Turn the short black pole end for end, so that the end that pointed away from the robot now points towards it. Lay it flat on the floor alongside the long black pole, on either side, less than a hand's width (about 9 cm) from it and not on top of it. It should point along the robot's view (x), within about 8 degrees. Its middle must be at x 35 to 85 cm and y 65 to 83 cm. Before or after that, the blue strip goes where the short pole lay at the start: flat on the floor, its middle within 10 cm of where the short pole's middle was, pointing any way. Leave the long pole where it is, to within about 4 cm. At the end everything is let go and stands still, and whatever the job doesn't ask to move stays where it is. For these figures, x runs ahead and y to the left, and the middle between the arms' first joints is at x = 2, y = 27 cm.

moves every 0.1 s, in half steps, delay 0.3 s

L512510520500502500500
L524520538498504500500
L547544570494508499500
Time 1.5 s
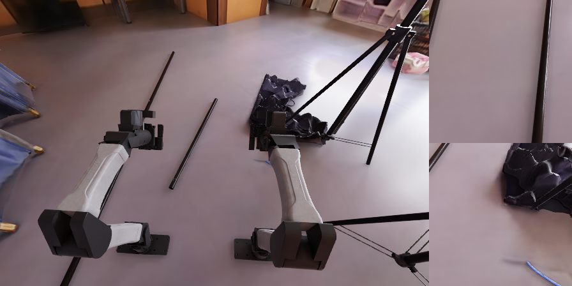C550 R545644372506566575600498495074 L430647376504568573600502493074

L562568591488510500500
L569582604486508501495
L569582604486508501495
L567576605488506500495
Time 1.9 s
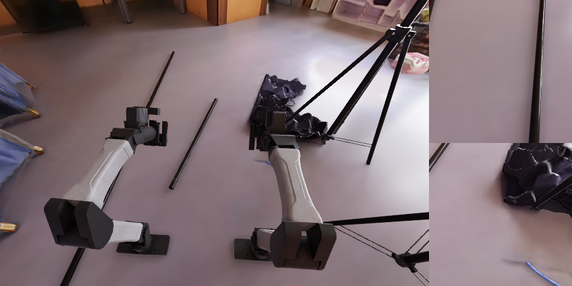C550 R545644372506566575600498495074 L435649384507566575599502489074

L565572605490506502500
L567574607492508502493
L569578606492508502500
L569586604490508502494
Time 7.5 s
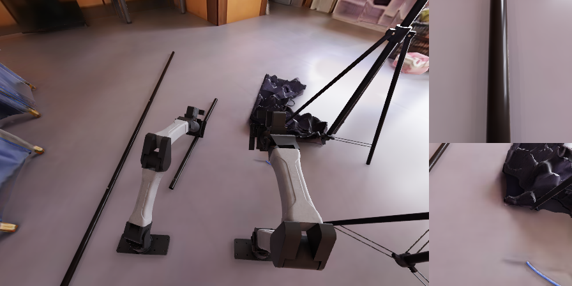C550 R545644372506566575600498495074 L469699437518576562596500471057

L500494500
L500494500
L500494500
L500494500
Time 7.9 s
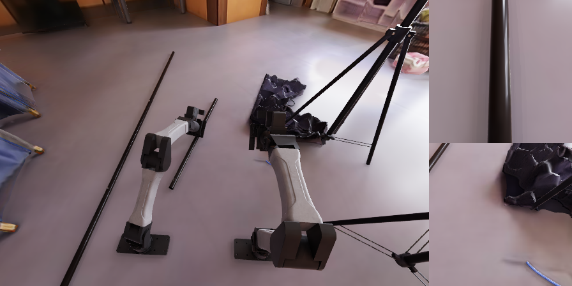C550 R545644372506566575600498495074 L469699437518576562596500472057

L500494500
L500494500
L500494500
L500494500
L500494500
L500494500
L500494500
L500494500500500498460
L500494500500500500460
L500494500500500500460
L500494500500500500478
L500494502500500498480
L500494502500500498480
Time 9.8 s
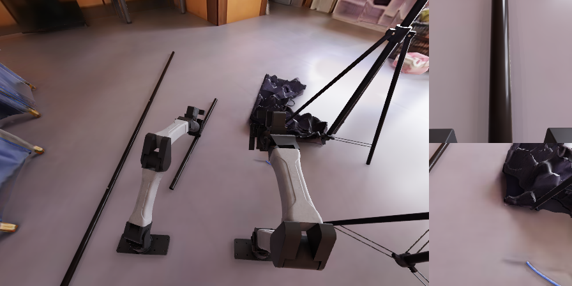C550 R545644372506566575600498495074 L469699436517577561596500472021

L489434445514430499490
L482454444512424500490
L474470444510420500490
L470478443510420500490
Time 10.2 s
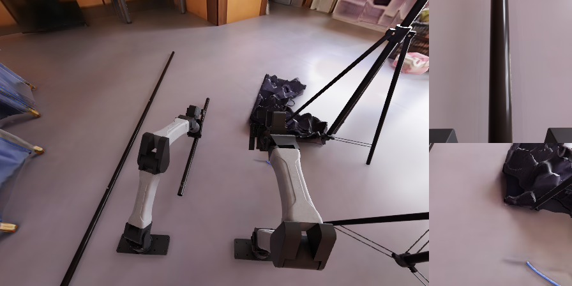C550 R545644372506566575600498495074 L468693428505579561600501490021

L468476445515418501490
L472470446516418501490
L475466450520420500490
L478464454524420499490
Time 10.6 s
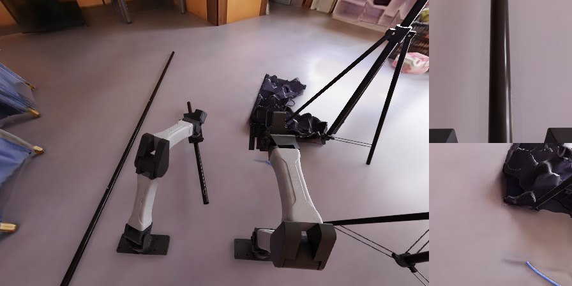C550 R545644372506566575600498495074 L466692415481580556597505525021

L480466453524420499490
L482478453526436499490
L490488463530452496490
L492504473526470497490
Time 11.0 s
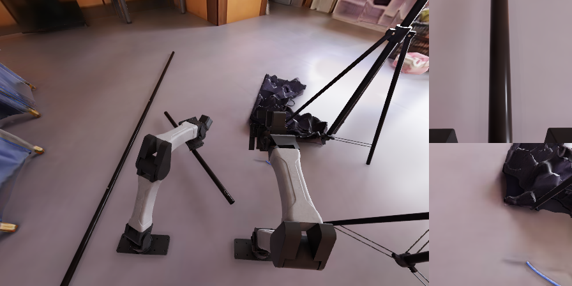C550 R545644372506566575600498495074 L462692400455580540577512562021

L492518481520482498490
L494522499516490501490
L492518502511494502490
L496506509511498502490
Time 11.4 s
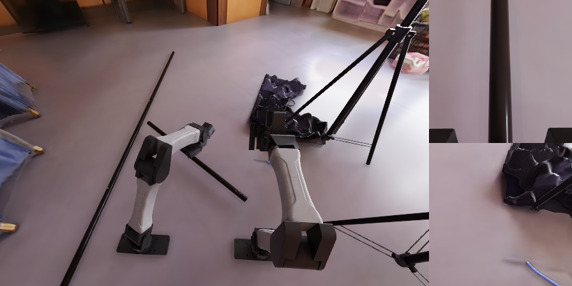C550 R545644372506566575600498495074 L461693393449578537565506576021

L496504509509498502490
L495500507507498505490
L495498507507498505490
L493498508507500505490
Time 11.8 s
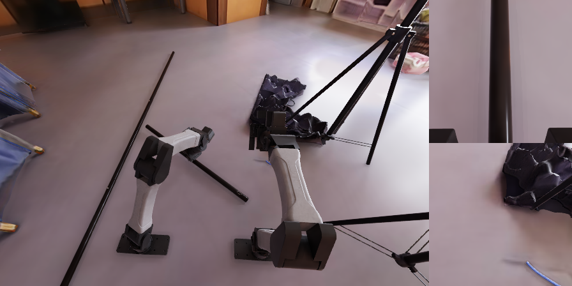C550 R545644372506566575600498495074 L461697392449577537562504578021

L493498508507500505490
L493498508507500505490
L493496508505500505490
L493496506505500505490
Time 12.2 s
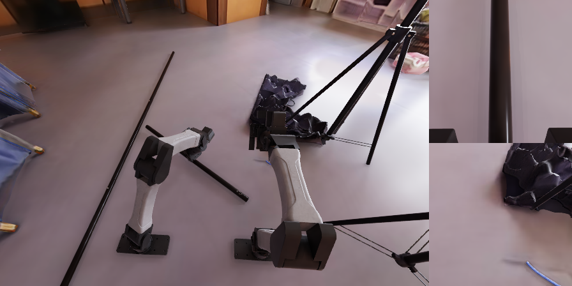C550 R545644372506566575600498495074 L461697392449577538562503578021

L493494506505500505490
L493494504
L495494503
L496494503
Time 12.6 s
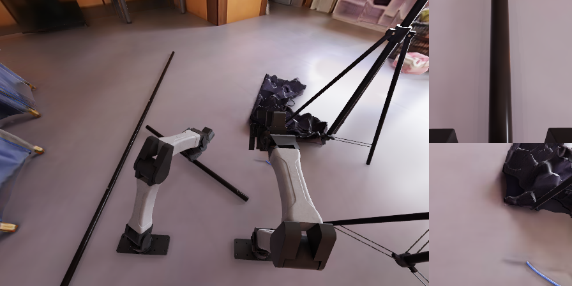C550 R545644372506566575600498495074 L461698393448576539562502578020

L498494502
L500496502
hold
hold
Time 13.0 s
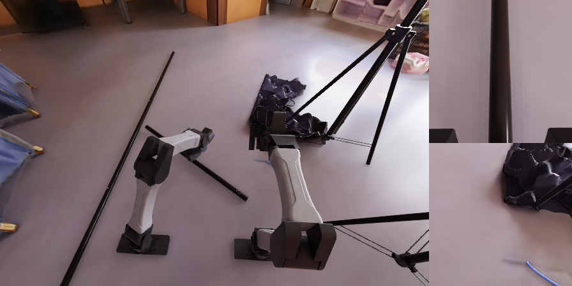C550 R545644372506566575600498495074 L460698393447575539562503578020

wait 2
L502500500500500498538
L502500500500500498538
L502500498500500498534
L505508495495500497512
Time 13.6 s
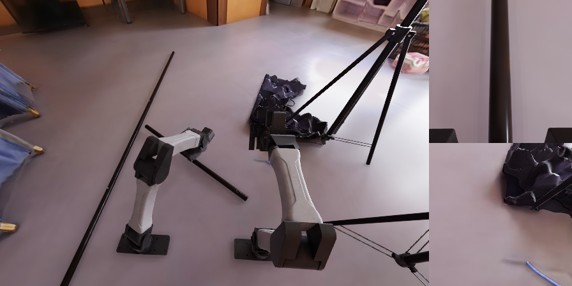C550 R545644372506566575600498495074 L460697393447575540562502578022

L505514493493500497500
L505514493493500497500
L505514493493500497500
L505514493493500497500
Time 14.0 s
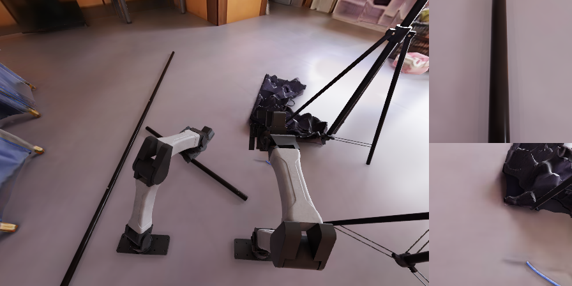C550 R545644372506566575600498495074 L460695394446573542562501579059

L503492495490500492500
L500470500487500488500
L502450510488510482500
L503438522492518479500
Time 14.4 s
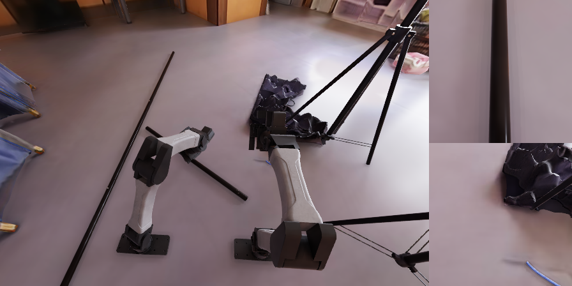C550 R545644372506566575600498495074 L460696393447575540562502578059

R516512499498492500500 L499448516486560481500
R532524495498486500500 L505450515486598481500
R560546492496470501500 L504464501479634488500
R574574484492456500500 L498488480469654500500
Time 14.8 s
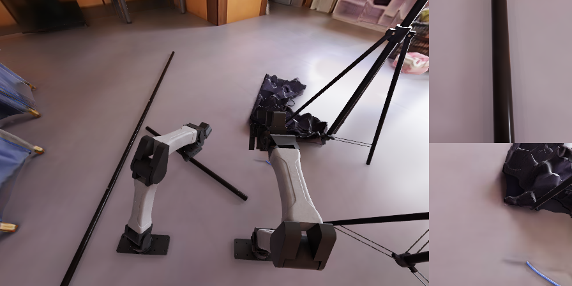C550 R545644372505566575600498495074 L460692393455581536566504575058

R577596478486446501492 L499506476467666507500
R570604483486436501492 L504512479469672508500
R564608485486432503492 L507506486475674509500
R564606483491432504494 L512500498479674508500
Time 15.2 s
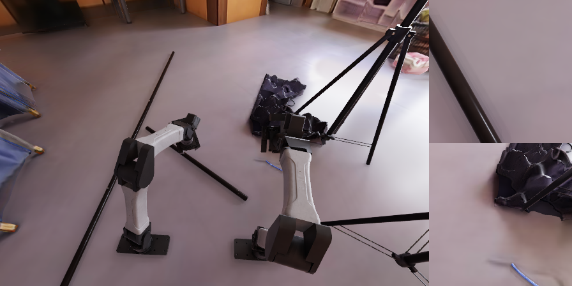C550 R558647371501565576600497502071 L461686396488587547597499526058

R567592490496432503491 L515502513488674509500
R575574499506432499495 L512508518489672508500
R583564505511434494492 L506512519496672511500
R587568506512436491500 L506512527502672512500
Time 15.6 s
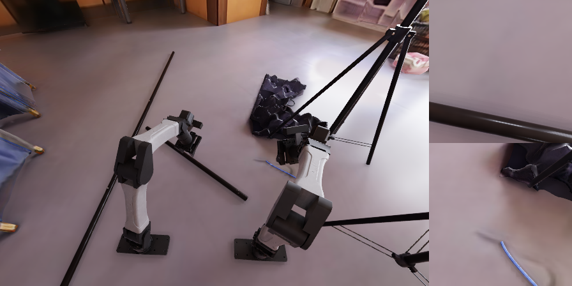C550 R574666366476573564595505530054 L461685390519596523579499438058

R585574507512438491500 L504512530509672512500
R583578505512440491500 L508512531511672514500
R560566506512452491500 L510512529513648516500
R540554508514464489500 L504512528516624519500
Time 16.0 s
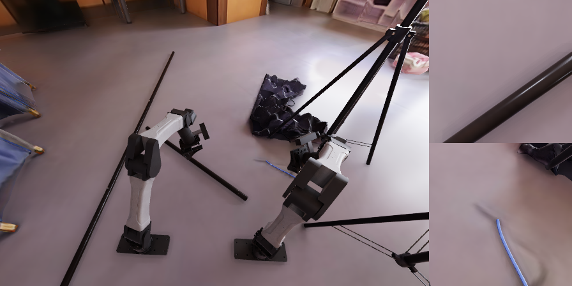C550 R586675364459574554585508552045 L460685389522598499519495402058

R517532505511476494500 L497512525513582516500
R509518502506486499500 L491512514507548513500
R506516499502492502500 L489512508504526509500
R504516497 L489512504502514508500
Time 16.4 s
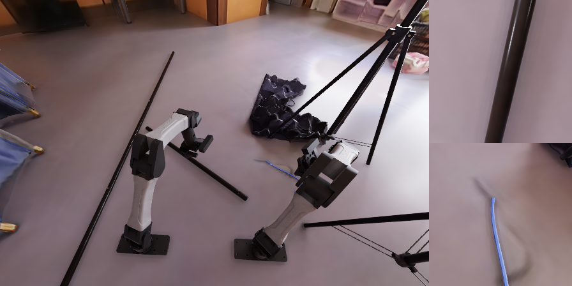C550 R595685365451573547571502571045 L462685392513599492447500415058

R501518496 L490510502499508506500
R501518496 L493508504501506506500
R501516496 L492508502501504506500
R500508498 L494508501
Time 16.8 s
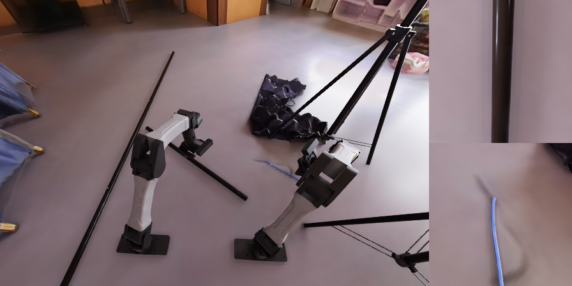C550 R596685366450573547568500573045 L462686392511599492439500421058

L498506500
hold
hold
L502504498
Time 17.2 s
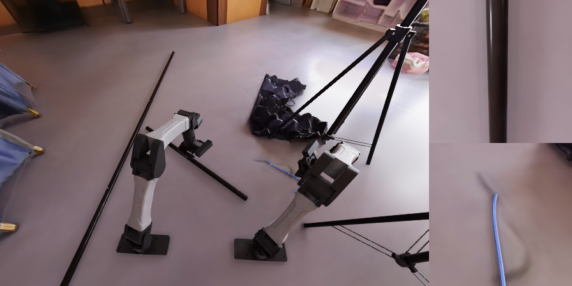C550 R596687365449573546568501573045 L461686393508599492438499422058

L502504498
hold
hold
hold
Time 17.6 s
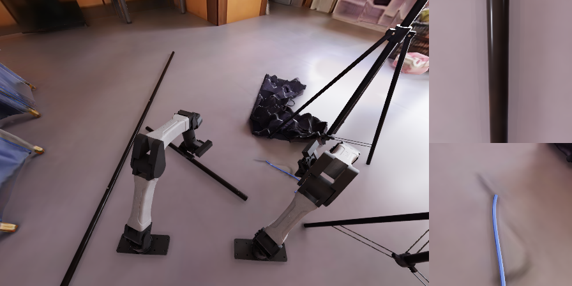C550 R596687365449572546568501573045 L461687393508599493438499422058

R504514501 L502518502
R511528502500496500500 L505534505
R508544500 L502546500
R508552500 L501554496
R504548499 L498554492494498501500
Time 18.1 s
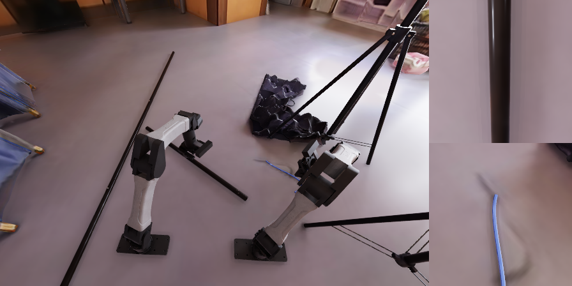C550 R596687365448572546568502573045 L461688393508599494438500422058

R494548493 L496548493494498501500
R487546488495500503500 L499536494494498501500
R487544486495500505500 L499526496
R487536486495500505500 L499520496
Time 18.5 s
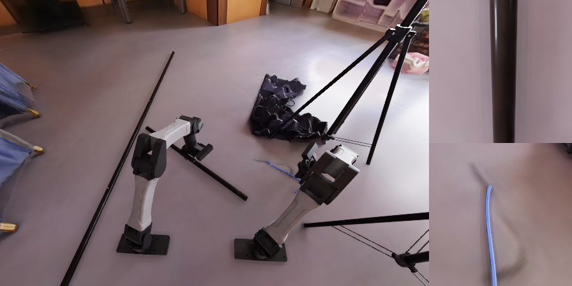C550 R599693367449572547567499574045 L461695394509599495437501422058

R487532486495500503500 L499516496
R489526488 L499512496
R489522488 L499512496
R489520488 L499512496
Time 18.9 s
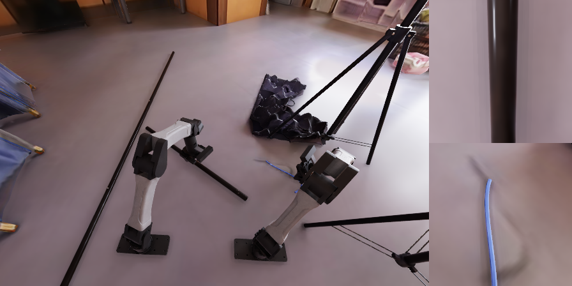C550 R599697366449572547567500574045 L461697393508599494437500422058

R489520488 L499512496
R489520488 L499510496
R490516490 L500506498
R494510493
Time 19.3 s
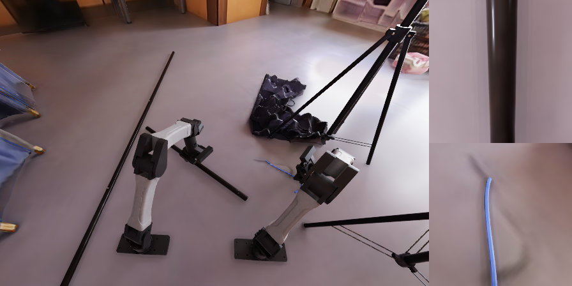C550 R598698366449572546567500574045 L461698393508599493437500422058

R497506495
R497506495
R497506495
R497506495498500500460 L500498500500500500460
